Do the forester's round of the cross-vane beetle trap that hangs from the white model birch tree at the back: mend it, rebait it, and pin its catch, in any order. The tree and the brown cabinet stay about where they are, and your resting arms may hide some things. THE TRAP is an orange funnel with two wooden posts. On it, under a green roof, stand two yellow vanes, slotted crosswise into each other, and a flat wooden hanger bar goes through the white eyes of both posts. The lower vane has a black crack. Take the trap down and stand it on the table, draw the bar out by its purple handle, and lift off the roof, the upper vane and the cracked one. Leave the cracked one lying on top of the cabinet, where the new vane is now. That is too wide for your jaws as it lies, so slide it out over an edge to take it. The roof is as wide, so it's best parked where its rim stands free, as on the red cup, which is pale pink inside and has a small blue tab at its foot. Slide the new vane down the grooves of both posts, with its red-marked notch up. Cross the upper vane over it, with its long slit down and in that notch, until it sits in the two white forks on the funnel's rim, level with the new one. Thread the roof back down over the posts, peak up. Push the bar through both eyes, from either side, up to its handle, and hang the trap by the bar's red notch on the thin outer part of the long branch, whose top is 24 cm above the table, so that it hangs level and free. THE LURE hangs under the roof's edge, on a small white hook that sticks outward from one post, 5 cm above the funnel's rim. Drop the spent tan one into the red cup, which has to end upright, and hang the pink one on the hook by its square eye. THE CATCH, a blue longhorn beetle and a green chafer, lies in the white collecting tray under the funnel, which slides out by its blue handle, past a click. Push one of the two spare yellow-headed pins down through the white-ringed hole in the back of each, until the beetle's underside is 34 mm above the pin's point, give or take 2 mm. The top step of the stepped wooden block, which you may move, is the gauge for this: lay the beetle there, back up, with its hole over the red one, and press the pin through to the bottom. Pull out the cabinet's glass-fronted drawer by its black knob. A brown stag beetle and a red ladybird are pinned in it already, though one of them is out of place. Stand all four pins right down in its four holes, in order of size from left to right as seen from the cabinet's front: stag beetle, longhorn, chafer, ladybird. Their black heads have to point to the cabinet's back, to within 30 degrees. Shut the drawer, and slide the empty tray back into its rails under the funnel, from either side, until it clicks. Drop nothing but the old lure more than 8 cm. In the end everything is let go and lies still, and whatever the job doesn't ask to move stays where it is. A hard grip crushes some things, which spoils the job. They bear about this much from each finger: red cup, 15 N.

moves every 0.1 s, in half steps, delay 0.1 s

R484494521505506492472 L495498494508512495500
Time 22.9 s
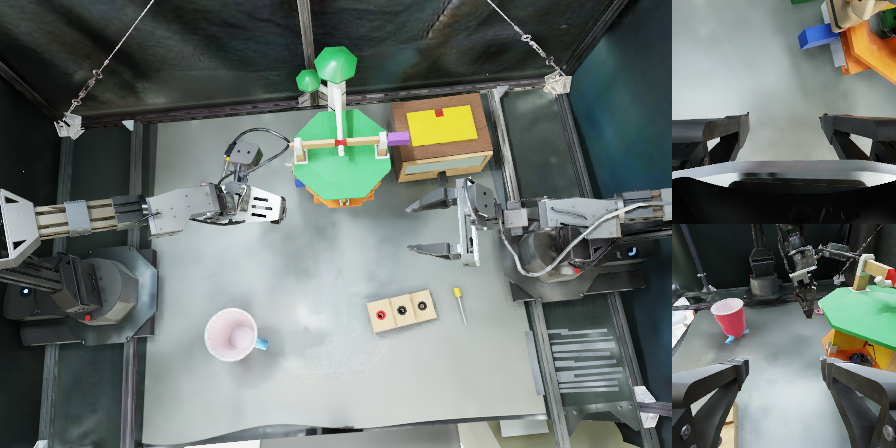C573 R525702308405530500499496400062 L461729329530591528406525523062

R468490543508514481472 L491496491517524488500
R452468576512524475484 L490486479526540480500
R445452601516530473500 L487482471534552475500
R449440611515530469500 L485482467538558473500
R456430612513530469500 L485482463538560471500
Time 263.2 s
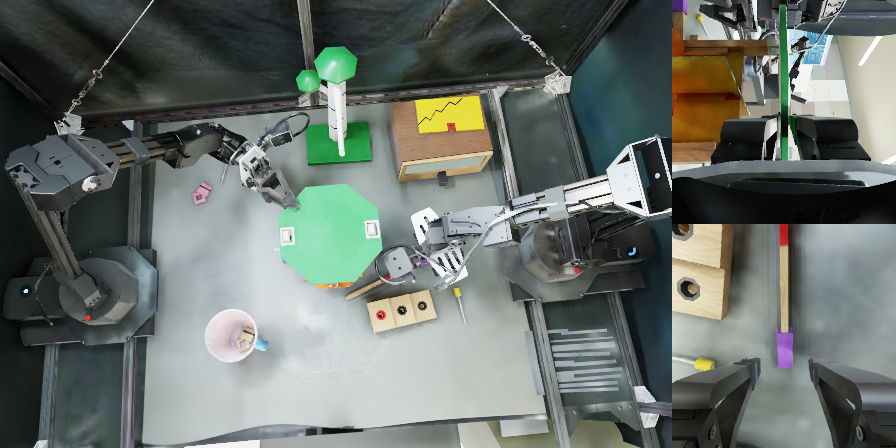C573 R545746306498600501543502410041 L479704320577497437503600499005

L498516500
L498514500
L498516500
L498518500
L498516500
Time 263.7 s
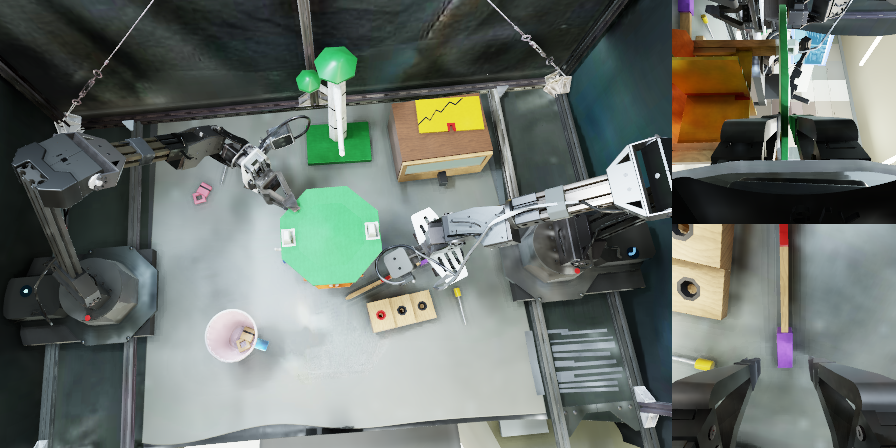C573 R545746306498600501543502410041 L479707320577497437503600499005

L498516500
L498516500
L498516500
L498518500
L498518500
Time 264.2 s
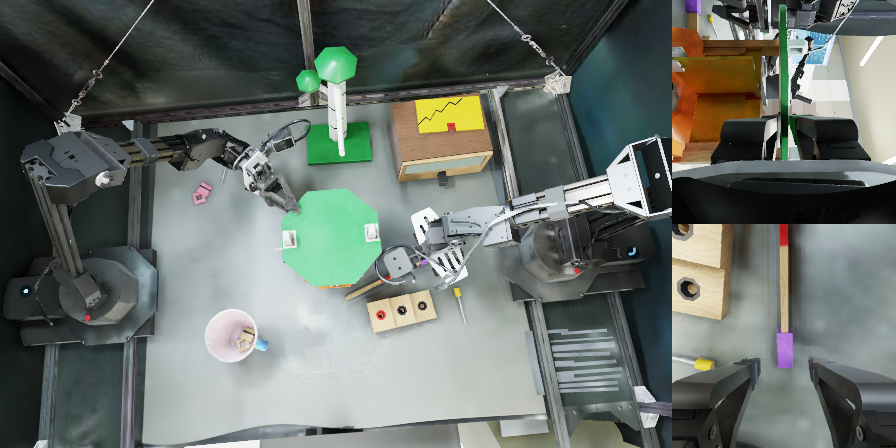C573 R545746306498600501543502410041 L479711320577497437503600499005

L498514500
L496514500
L496516500
L496514500
L498516498
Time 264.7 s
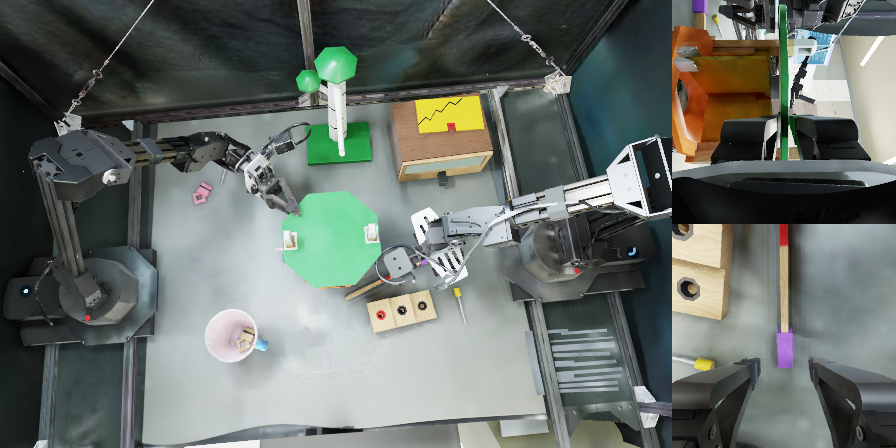C573 R545746306498600501543502410041 L479714320577497437503600499005

L496516498
L498514496
L496516498
L498516498
L496516500
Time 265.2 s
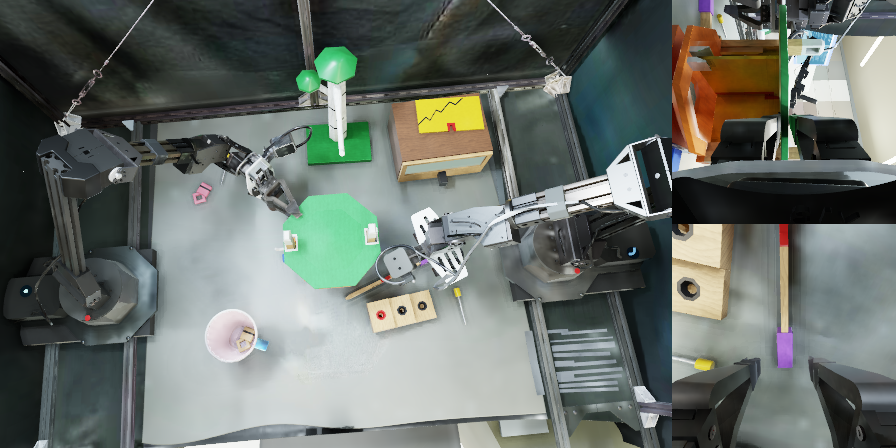C573 R545746306498600501543502410041 L479717320577496437504600498005

L496514498
L500500500500500500495
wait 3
L500502500500500500537
L500502500500500500537
L498500500500500500528
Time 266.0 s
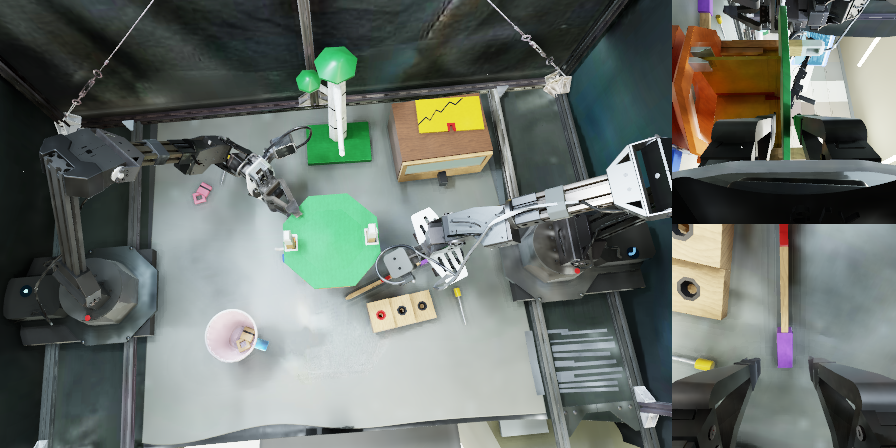C573 R545746306498600501543502410041 L479717320577495437504600497033

L498500500500500500509
hold
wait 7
L481500516
L463500531
L440494531518496496500
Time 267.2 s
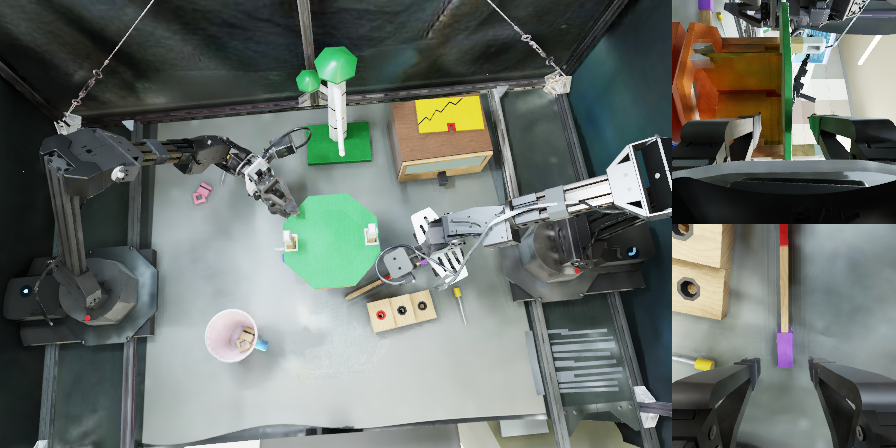C573 R545746306498600501543502410041 L478717320577495436504600497041

L426486523536494493500
L431480496558492493500
L442478479572488496500
L461486465578488501500
L477494462579486505500
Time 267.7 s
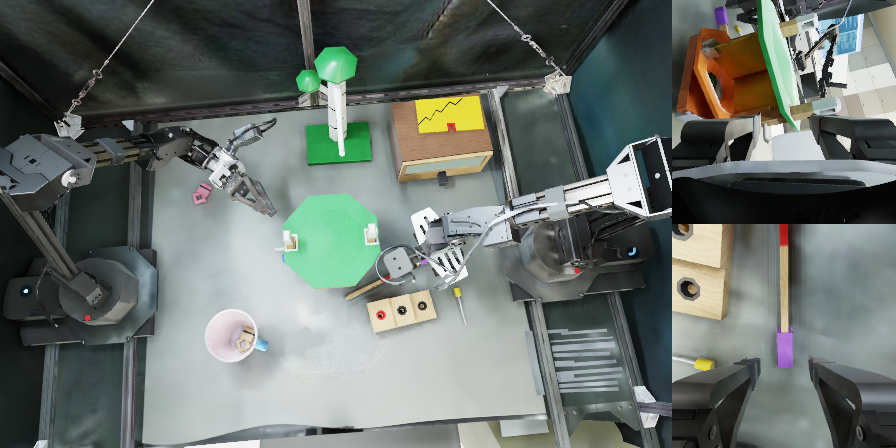C573 R545746306498600501543502410041 L464714321580515442507594535041

L488506457579486507500
L496512448579488507500
L500520450579490507500
L500524456577490507500
L503530468575490510500
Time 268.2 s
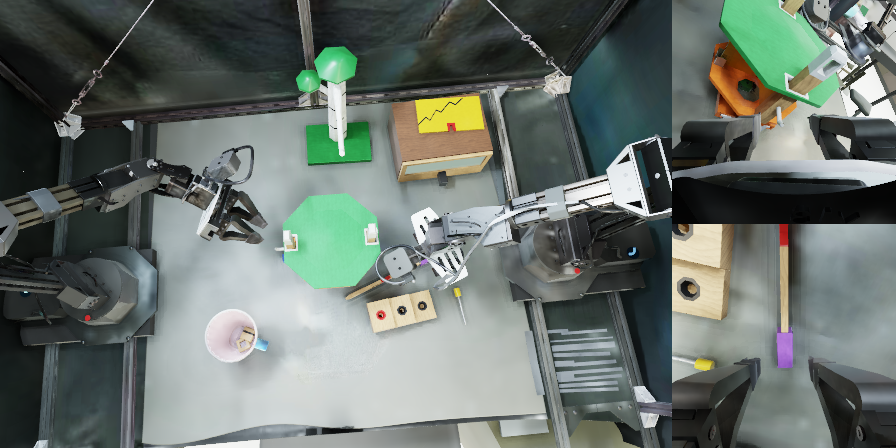C573 R545746306498600501543502410041 L462716311583547470500555584041

L506530475575492510500
L513530489563492509500
L518530494551492510500
L522532504529492508500
L527534506512494505500
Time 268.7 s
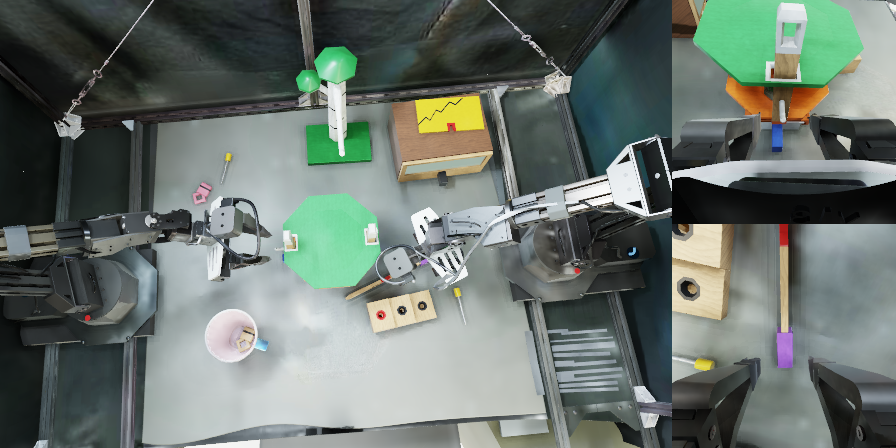C573 R545746306498600501543502410041 L465721305581558501497503600041

L529534508500494504500
L533528507496494502500
L526514504
L520504502
L514498501
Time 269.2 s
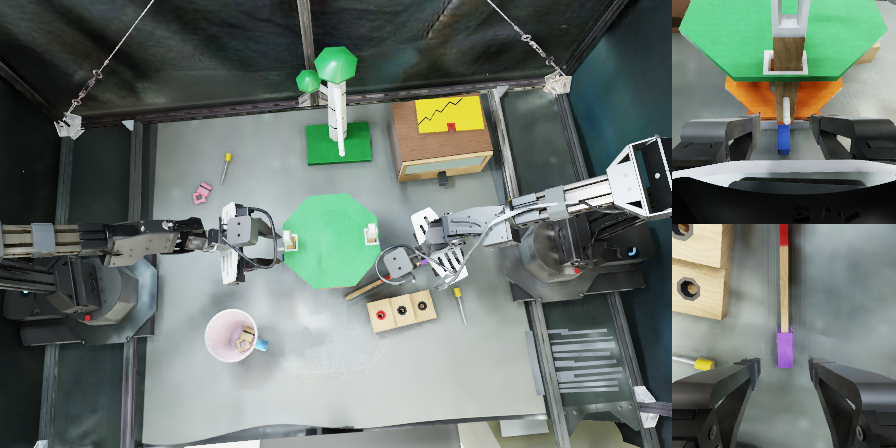C573 R545746306498600501543502410041 L468727306579561504494501600041

L512498499
L512496501
L512496501
L512496501
L510496501
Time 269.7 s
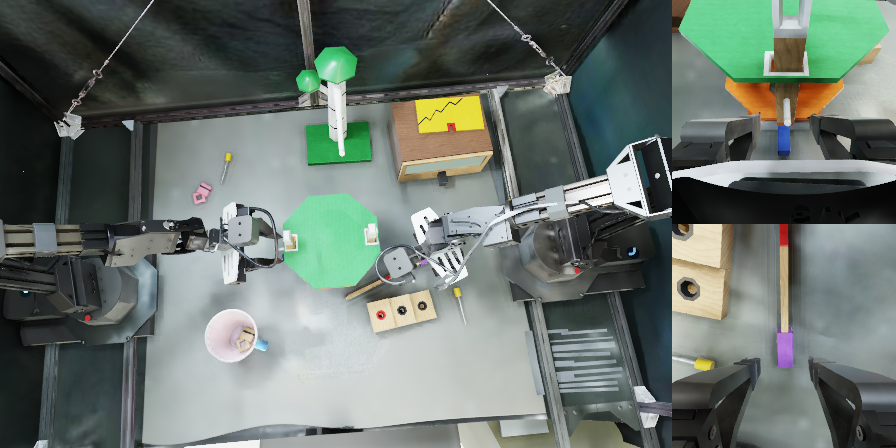C573 R545746306498600501543502410041 L468728306580561504494501600041

L510498501
L510496501
L510496501
L510498501
L510498501
L510496501
L510500501
L510498501
L510496501
L510496501
L510498501
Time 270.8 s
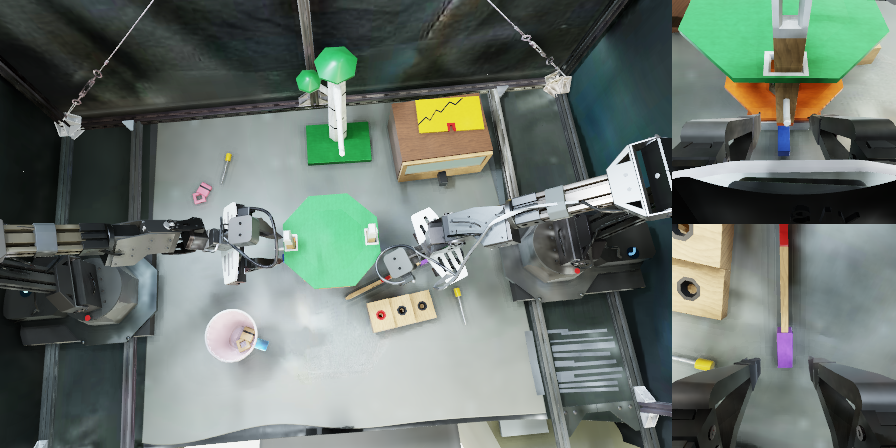C573 R545746306498600501543502410041 L468728306580561503494502600041

L510496501
L510496501
L510496501
L510496501
L510496501
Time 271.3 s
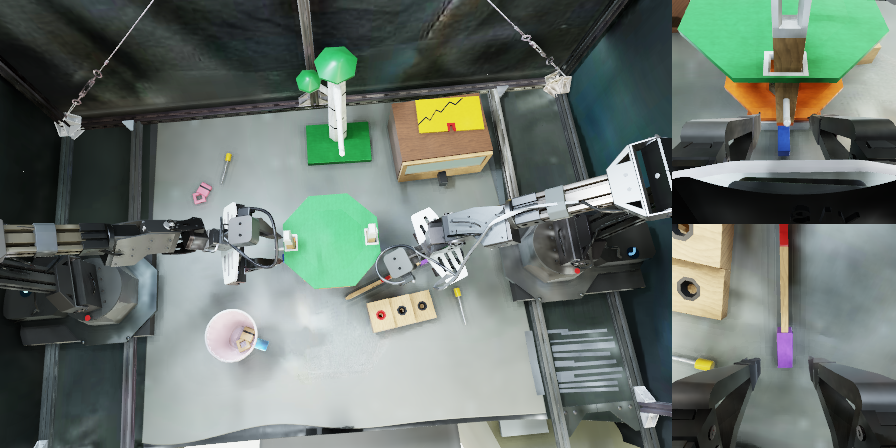C573 R545746306498600501543502410041 L468728306580561503495501600041

L510496501
R502506500 L516498501
R504512502 L520500502
R506516499 L522500502
R506518499 L524498502
R506520501 L524500500
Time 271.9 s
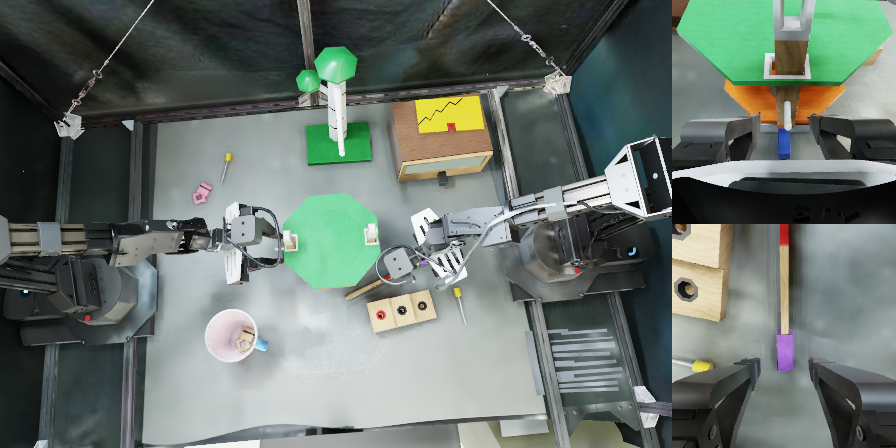C573 R545747306497600501543502410041 L470728307579561504494502600041

R504516502 L524500500
R506518501 L524500500
R504518502 L524502500
R504516502 L522502500
R502516502 L522502500
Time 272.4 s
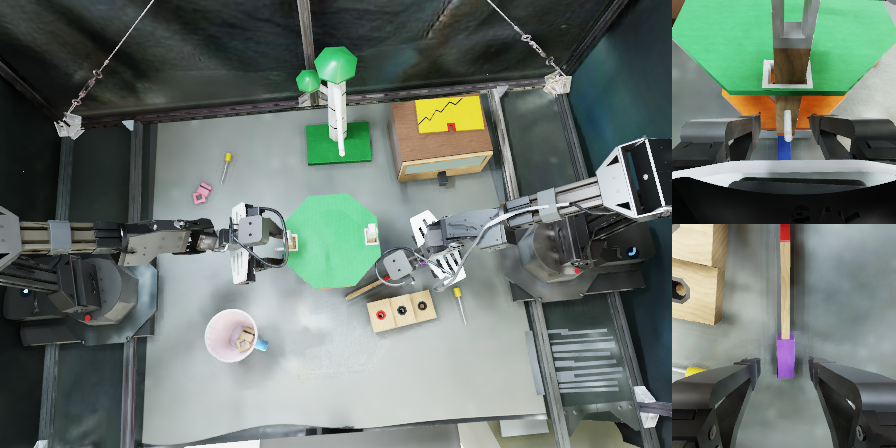C573 R545751306497600501543502410041 L473729307579561504494502600041

R502518502498502500500 L522502502498498498500
R502518502 L522504500
R502512502 L524504500
R504506502 L524504500
R506504503 L522502500
